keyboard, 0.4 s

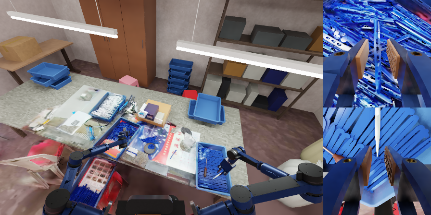R 518 1171 428, -12 99 -7, 50 0 -87, 17. L -333 1234 854, -11 75 65, 99 1 16, 25. Camera 1298, 2 71 71, 100 -3 0

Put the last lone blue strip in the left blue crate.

R> x1 L> d1 r5 s1 z17
